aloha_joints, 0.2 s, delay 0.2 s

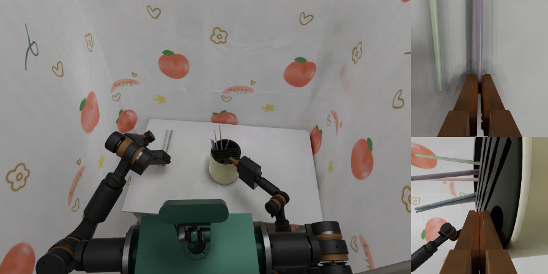R joints 96 -102 62 127 13 -59 -107, 421 -152 206, 74 65 -16, -12 -11 -99, 0. L joints -38 123 -94 91 -64 28 31, 511 199 22, 17 -27 -95, -12 -96 26, 2. Camera -144 -33 1207, 57 0 -82, -2 -100 -2
[-0.662, 2.147, -1.637, 1.594, -1.117, 0.481, 0.537, 0.03, 1.669, -1.776, 1.090, 2.209, 0.231, -1.030, -1.864, 0.00]

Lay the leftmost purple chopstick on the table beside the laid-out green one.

[-0.659, 2.147, -1.637, 1.591, -1.121, 0.477, 0.539, 0.23, 1.669, -1.776, 1.090, 2.209, 0.232, -1.029, -1.864, 0.00]
